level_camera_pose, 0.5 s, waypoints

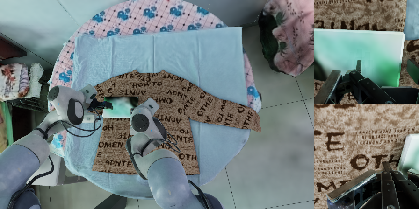R -192 1053 184, -15 94 32, -99 -15 -1, 0. L -399 1053 194, 30 95 -2, -95 30 2, 74. Camera 1087, -10 98 19, 99 11 0
R452763296485594532401485499000 L400763298530595498405530502074

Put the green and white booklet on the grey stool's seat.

R450766299485593534401484498000 L401766301531595499405531504074
